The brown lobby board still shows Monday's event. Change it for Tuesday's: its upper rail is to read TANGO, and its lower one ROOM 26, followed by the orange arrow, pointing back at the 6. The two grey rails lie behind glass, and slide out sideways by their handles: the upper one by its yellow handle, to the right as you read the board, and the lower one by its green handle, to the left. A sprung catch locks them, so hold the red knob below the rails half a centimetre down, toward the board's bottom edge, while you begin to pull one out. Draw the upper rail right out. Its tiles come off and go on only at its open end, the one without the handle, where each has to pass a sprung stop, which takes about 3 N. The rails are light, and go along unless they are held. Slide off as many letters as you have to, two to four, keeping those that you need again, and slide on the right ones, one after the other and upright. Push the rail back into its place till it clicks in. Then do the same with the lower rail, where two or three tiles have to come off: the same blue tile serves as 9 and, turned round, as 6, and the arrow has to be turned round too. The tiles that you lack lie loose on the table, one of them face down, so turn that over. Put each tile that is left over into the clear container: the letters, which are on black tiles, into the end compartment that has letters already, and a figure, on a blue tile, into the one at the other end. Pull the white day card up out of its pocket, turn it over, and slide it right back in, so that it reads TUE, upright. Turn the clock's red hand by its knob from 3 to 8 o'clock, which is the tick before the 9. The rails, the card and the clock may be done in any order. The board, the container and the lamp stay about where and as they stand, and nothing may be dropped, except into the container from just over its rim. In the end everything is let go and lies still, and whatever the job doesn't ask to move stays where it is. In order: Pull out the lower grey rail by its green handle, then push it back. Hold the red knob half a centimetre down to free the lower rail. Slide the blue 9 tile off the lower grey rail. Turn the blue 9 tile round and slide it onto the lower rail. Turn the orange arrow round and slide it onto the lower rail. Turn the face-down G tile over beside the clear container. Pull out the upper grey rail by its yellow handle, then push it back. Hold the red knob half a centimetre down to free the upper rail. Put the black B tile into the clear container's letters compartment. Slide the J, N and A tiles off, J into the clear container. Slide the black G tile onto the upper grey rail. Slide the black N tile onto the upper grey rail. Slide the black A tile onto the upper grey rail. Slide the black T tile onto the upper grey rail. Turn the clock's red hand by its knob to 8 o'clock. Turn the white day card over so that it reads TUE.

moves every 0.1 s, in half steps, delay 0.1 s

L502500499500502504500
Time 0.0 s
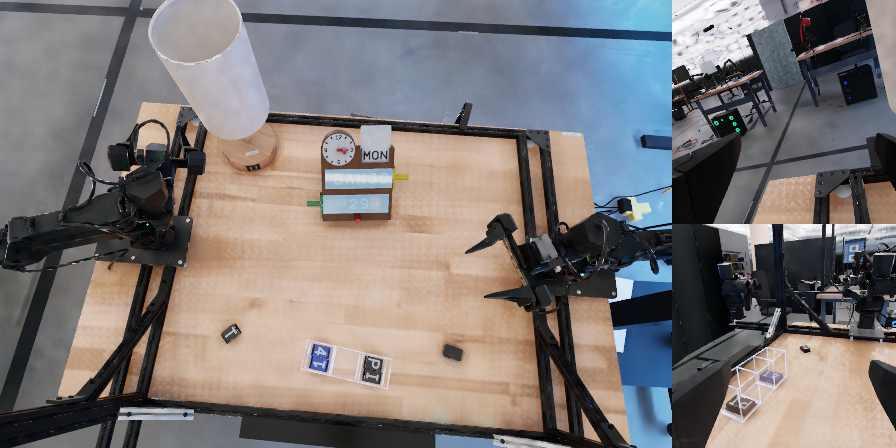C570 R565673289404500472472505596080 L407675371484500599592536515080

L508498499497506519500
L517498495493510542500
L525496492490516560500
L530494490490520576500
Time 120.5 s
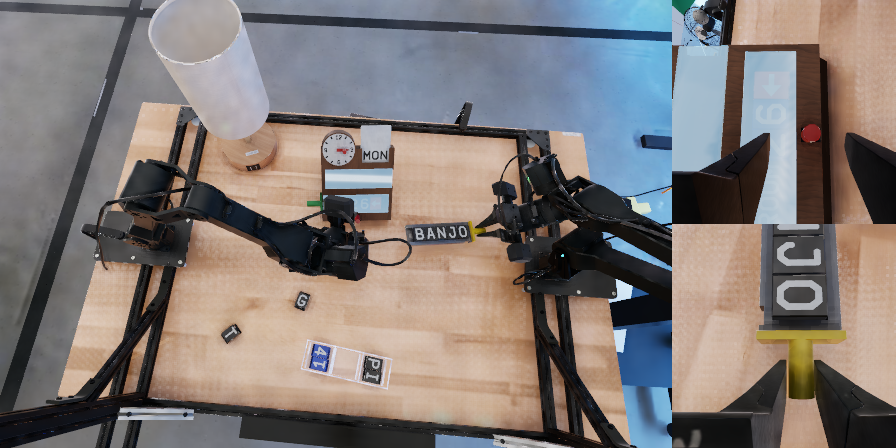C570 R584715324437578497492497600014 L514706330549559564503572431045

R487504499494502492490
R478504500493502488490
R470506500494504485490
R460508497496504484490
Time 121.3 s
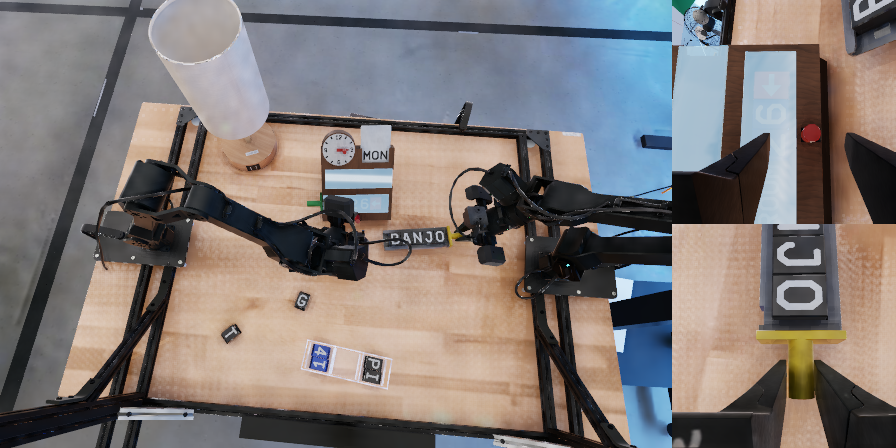C570 R570719320451587496497504600014 L514706330549559564503572431045

R427514459502510495490
R427516450503510497490
R431514442503510501490
R440514438502510504490
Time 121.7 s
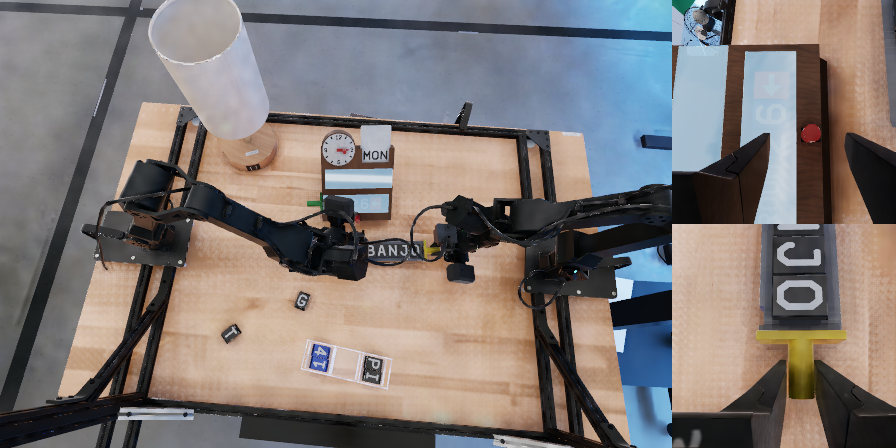C570 R556722311454589500504501600014 L514706330549559564503572431045

R451512440502510506490
R462510449502508506490
R470508458500506504490
R483504475
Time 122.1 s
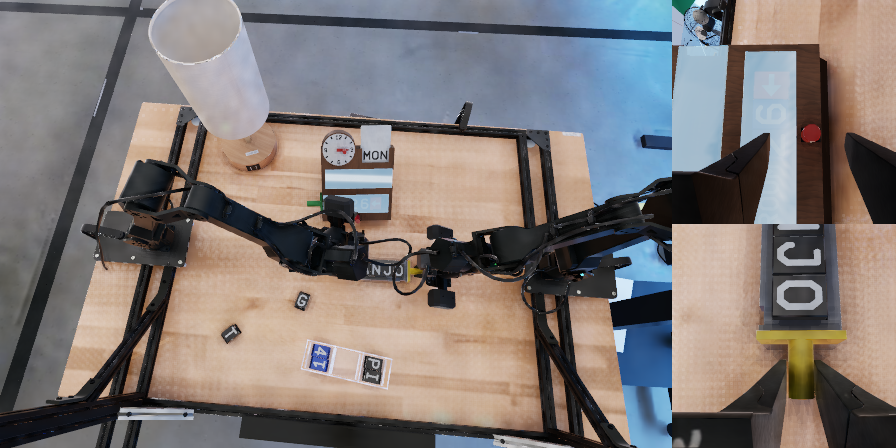C570 R548725300451587504509501600014 L514706330549559564503572431045

R492502490
hold
hold
hold
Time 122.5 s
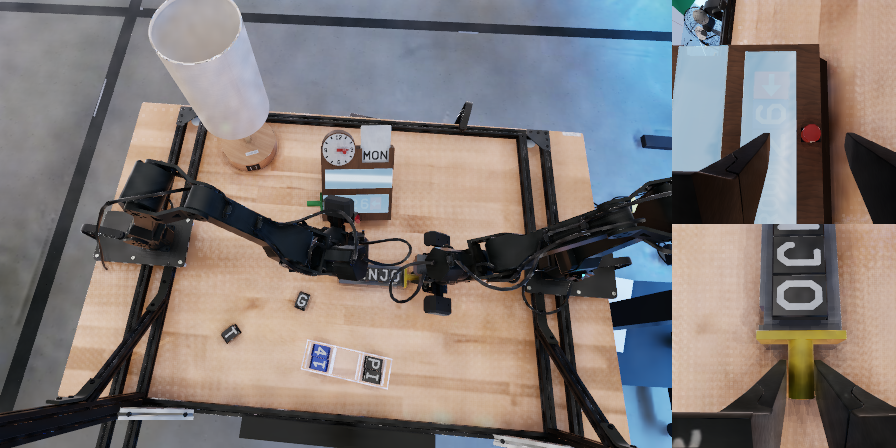C570 R547725299451587504509501600014 L514706330549559564503572431045

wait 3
R500504500
R500508500
R500510500
R500510500
R500506500
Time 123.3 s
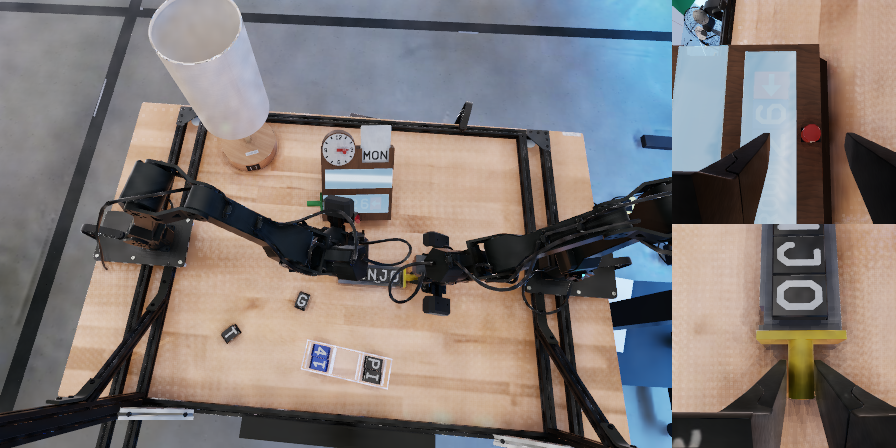C570 R546726299450587504509501600014 L514706330549559564503572431045

R503504501
R503504501
R504504500
hold
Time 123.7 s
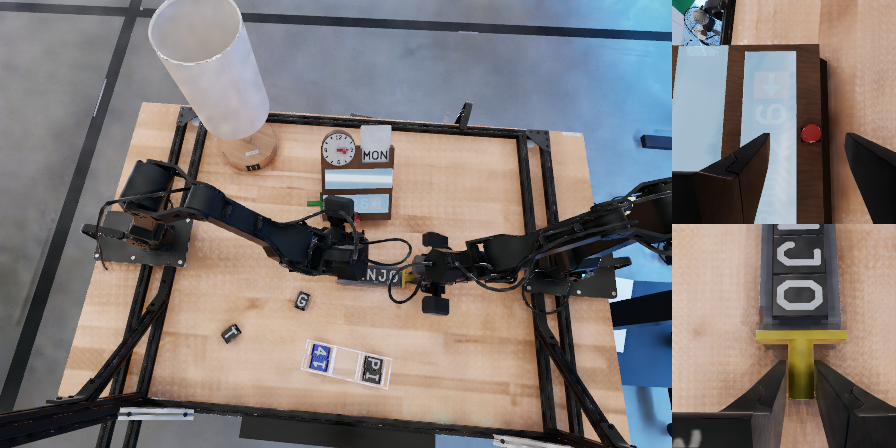C570 R546727299450587504509501600014 L514706330549559564503572431045

hold
R503502501
hold
hold
hold
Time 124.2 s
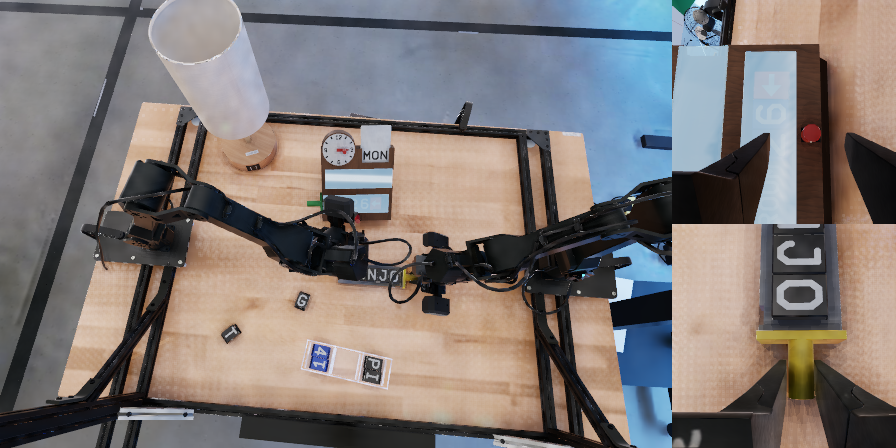C570 R546727299450587504509501600014 L514706330549559564503572431045

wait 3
L500504494494502502500
L499512472478506505500
L496516450457508507500
L490516435447508509500
L485512437451506512500
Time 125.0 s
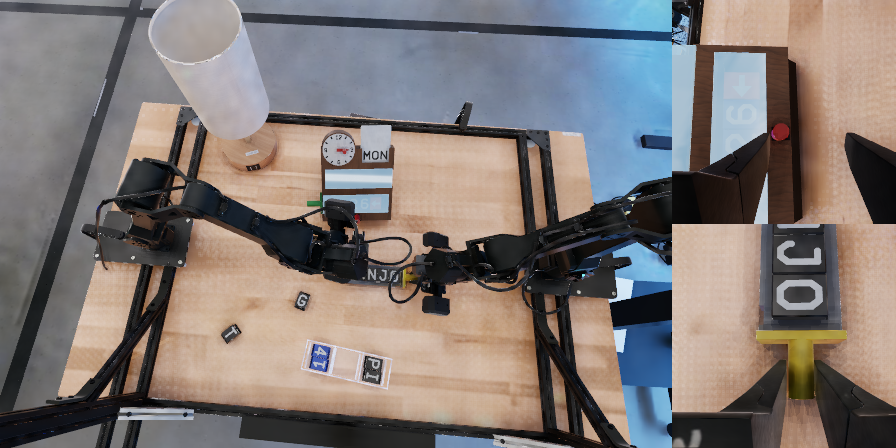C570 R546727299450587504509501600014 L514708324548572550498558419045

L486506456467502509500
L494502481486500503500
L500500496
hold
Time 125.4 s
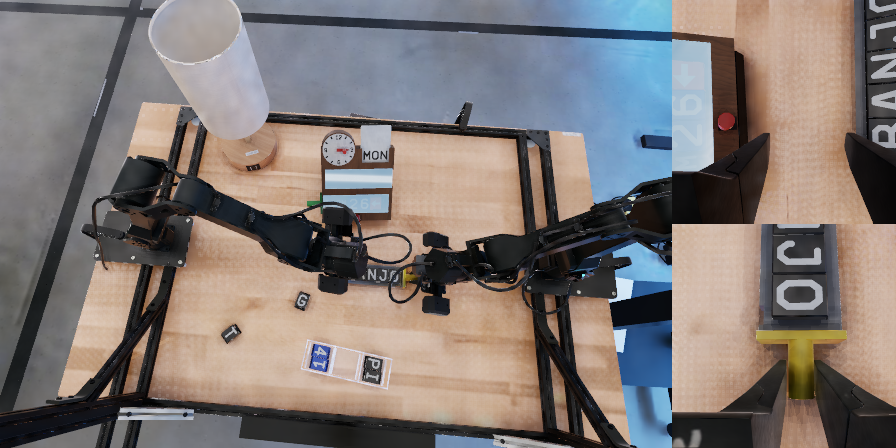C570 R546727299451587504509501600014 L512710317545582535495541409045

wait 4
L500504494494502502500
L501516480483502505500
L501530465467502509500
L498536453455502512500
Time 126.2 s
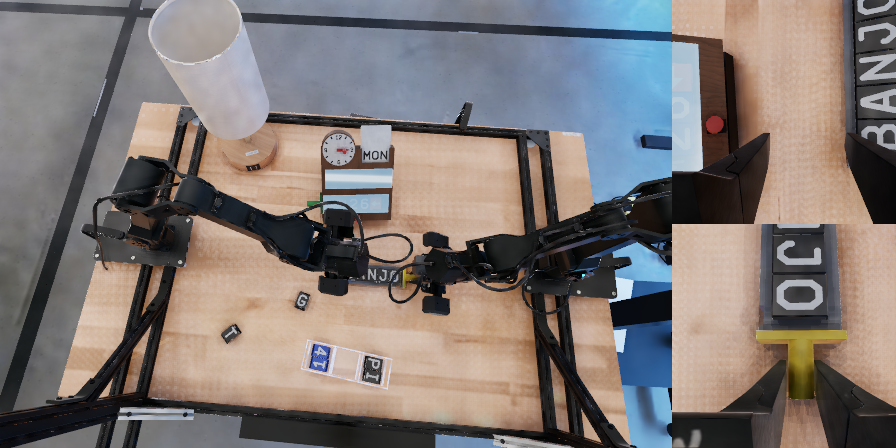C570 R546727299451587504509501600014 L512712315543586528493534406045

L497532451454500515500
L497522456460500512500
L497514473473500509500
L497506488488500503500
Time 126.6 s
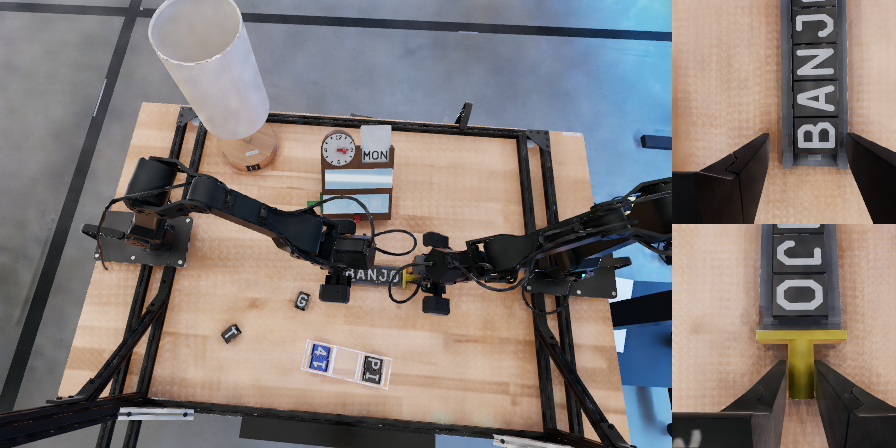C570 R546727299451587504509501600014 L511719305535594500491503400045

hold
hold
hold
hold
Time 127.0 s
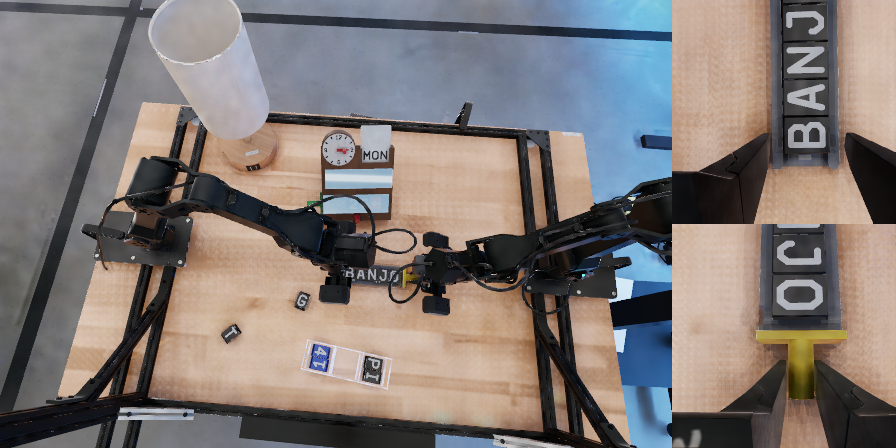C570 R546727299451587504509501600014 L511719305535594499491502400045

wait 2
L504512498
L508528499499498498500
L506534498
L504520498
L502504499
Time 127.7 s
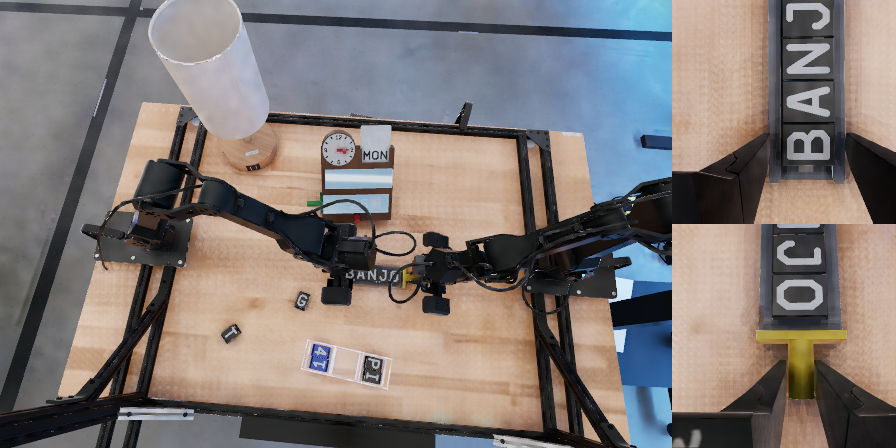C570 R547727299451587504509501600014 L512723305536593499492502400045

hold
hold
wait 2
L501500502500498500460
L500502500500498500460
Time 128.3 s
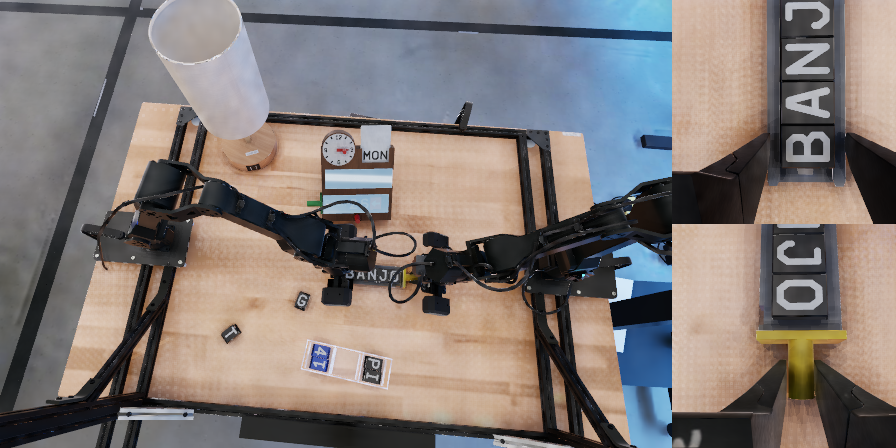C570 R547727299451587504509501600014 L513724305536593499492502400032

L500500500500500500468
L498500501500500500469
L498502501500500500469
L500500500500500500469
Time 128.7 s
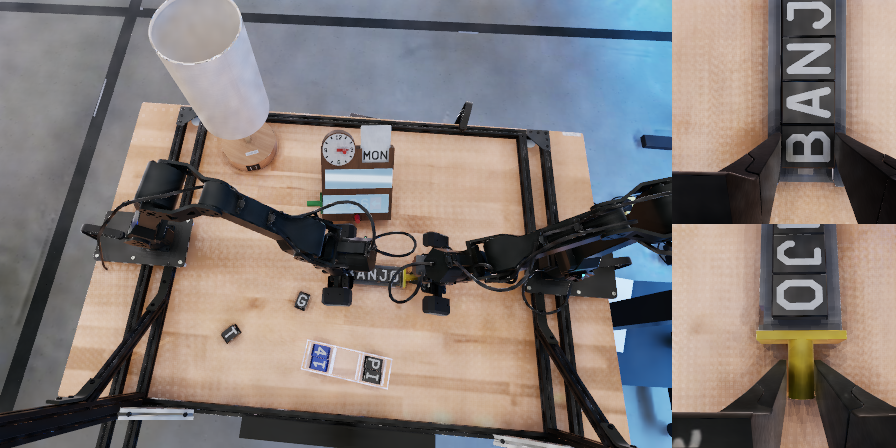C570 R547727299451587504509501600014 L512724305536593499493502400031

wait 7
L487502501
L475502502
L468502502
L467502503
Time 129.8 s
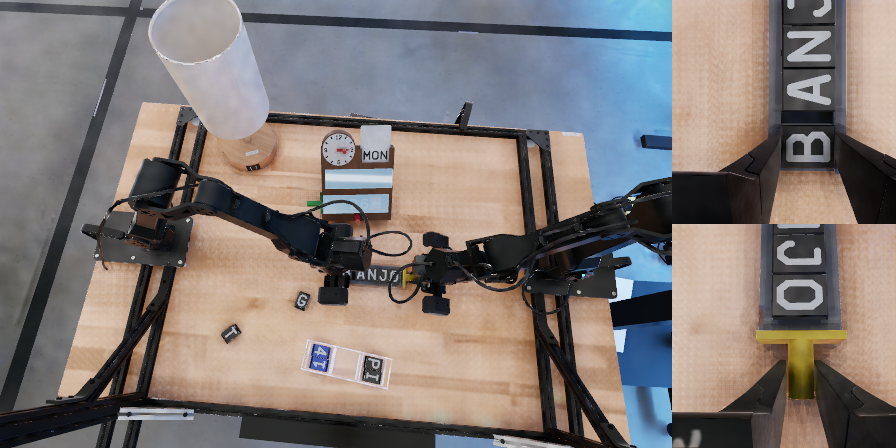C570 R546727299451587504509501600014 L510724305536593499492502400031

L469504504
L469502504
L473502503
L479502502
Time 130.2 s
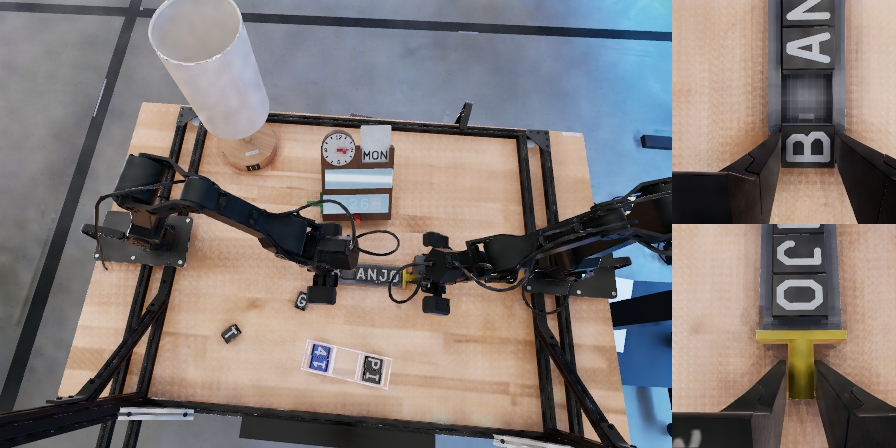C570 R547727299451587504509501600014 L503724306535593499492502400031

L487496501
L490486502
L489478500
L492478501
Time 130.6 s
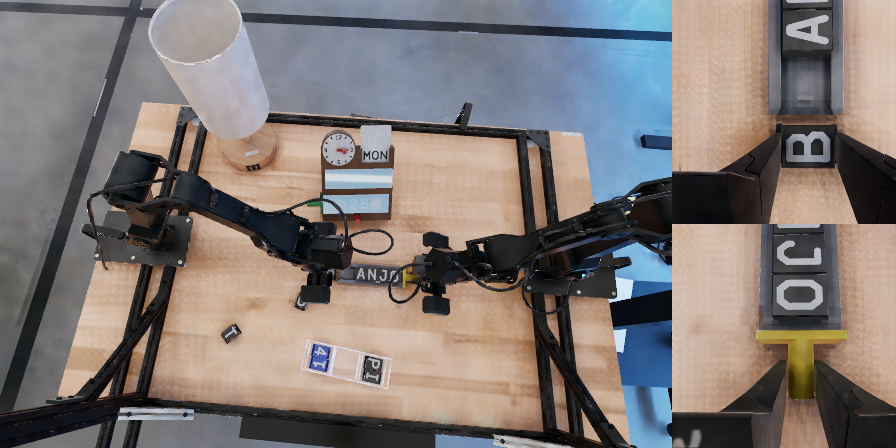C570 R547727299451587504509501600014 L501722306536593499492502400031

L500478494
L507476486
L509476481
L508478482
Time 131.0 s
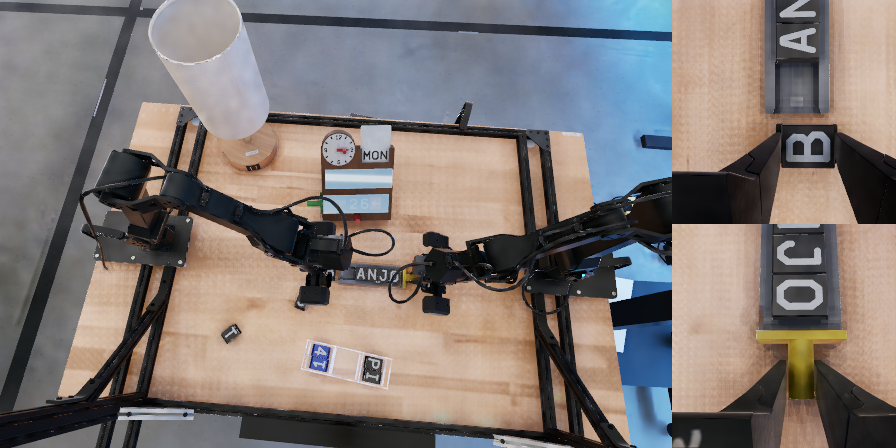C570 R547727299451587504509501600014 L501718304536593499492502400031

L507478484
L508476484
L504486488
L504486490
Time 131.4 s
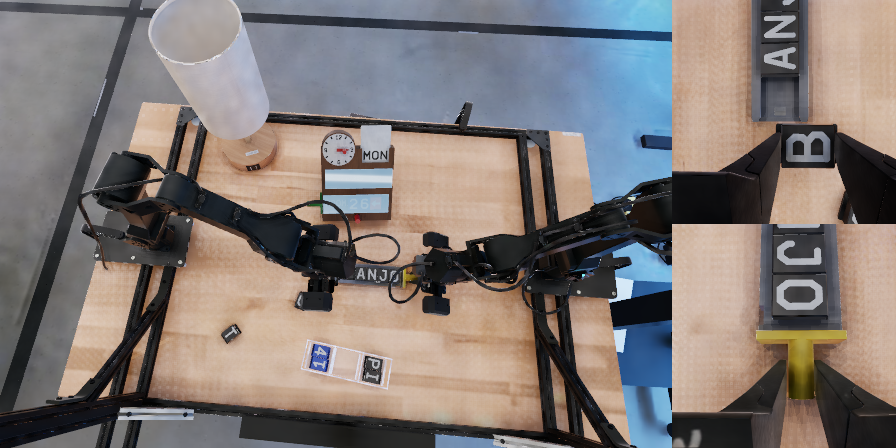C570 R547727299451587504509501600014 L502713300536593499492502400031

L505482487
L508478482
L508478482
L507478484
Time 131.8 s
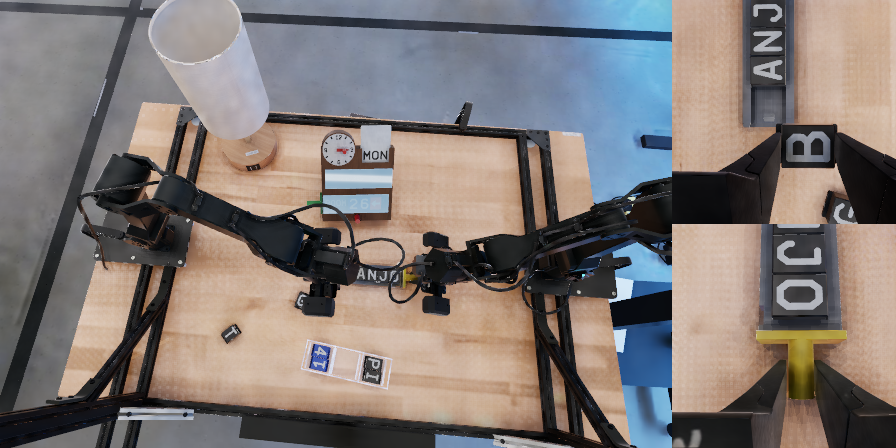C570 R547727299451587504509501600014 L504709297536593499492502400031

L506478482
L504486490
L506486489
L507482486
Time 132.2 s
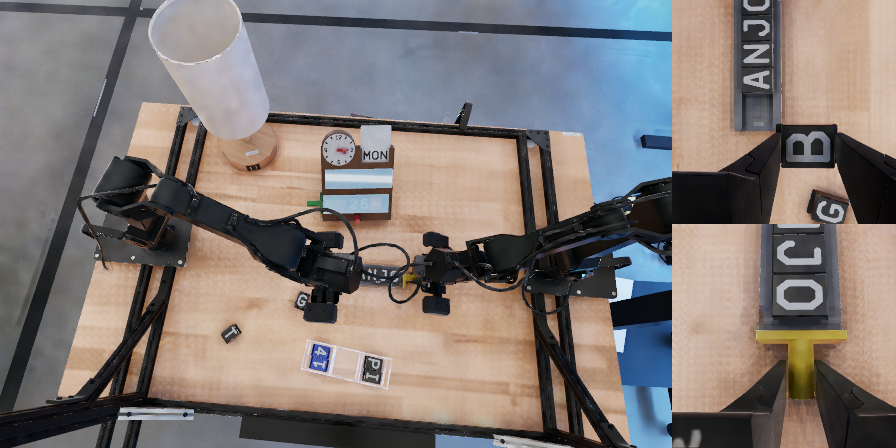C570 R547727299451587504509501600014 L505706294536593499492502400031

L508476484
L508478482
L508478482
L508478482
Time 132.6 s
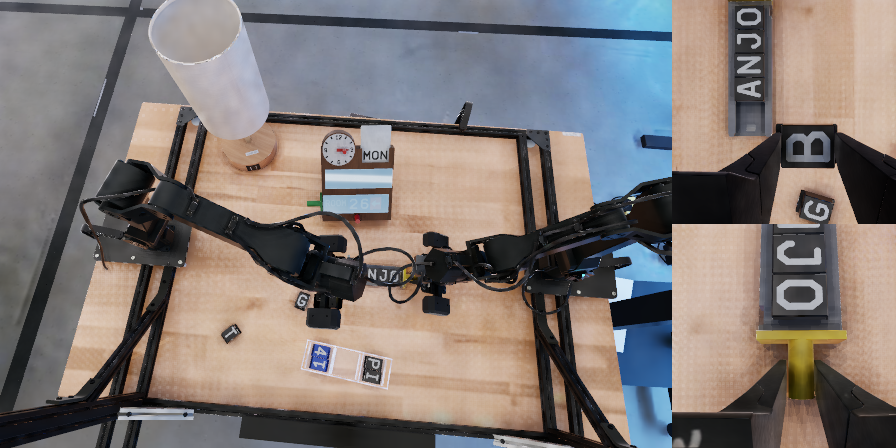C570 R547727299451587504509501600014 L507701290536593499492502400031

L504486490
L501494497
hold
hold
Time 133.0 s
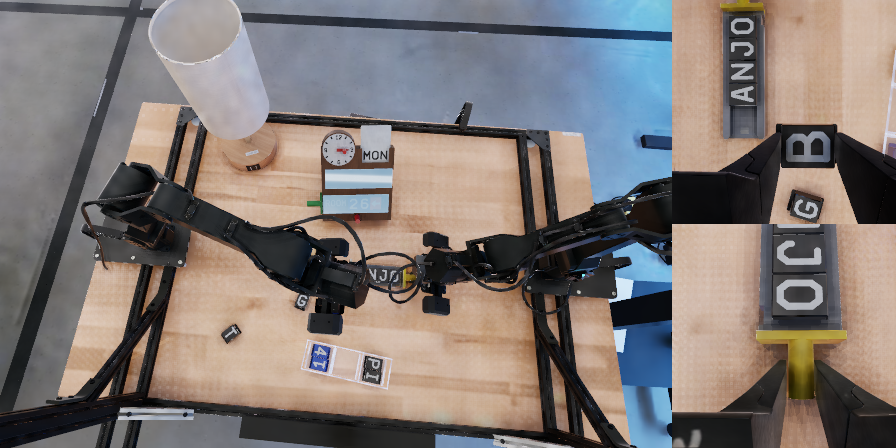C570 R547727299451587504509501600014 L507699289536593499492502400031

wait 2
L528504458501504491490
L582510358499516470490
L605514268494526453490
L574514287490522459490
L528506395493510479490
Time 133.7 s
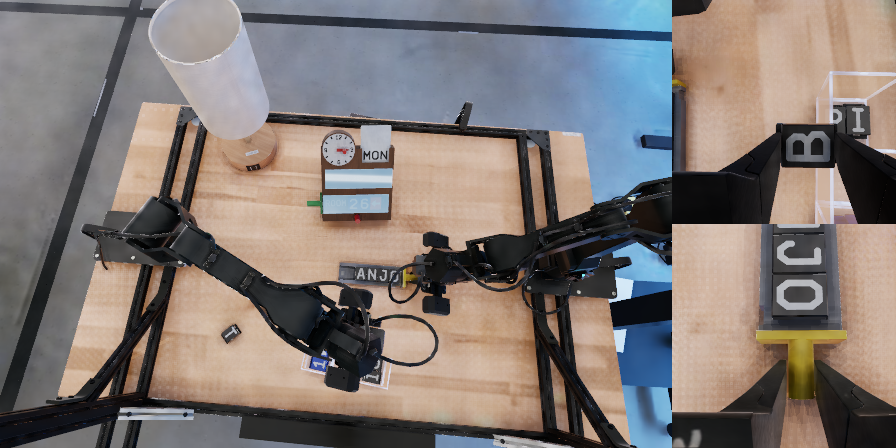C570 R547727299451587504509501600014 L522703253556582490478502402031

L511498480498500494490
L504500505
hold
hold
